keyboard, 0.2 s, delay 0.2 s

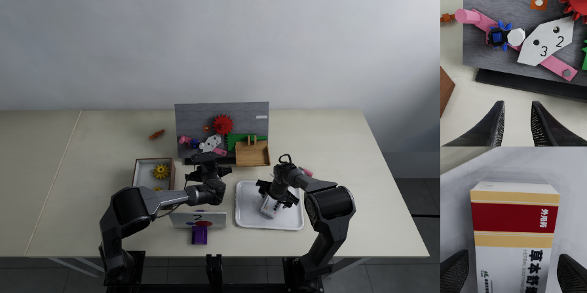R 201 996 420, 0 100 -1, 86 -1 -50, 81. L -62 882 508, -17 62 77, 98 1 21, 25. Camera 1030, -1 83 56, 100 1 0

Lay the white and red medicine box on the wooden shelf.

R> w1
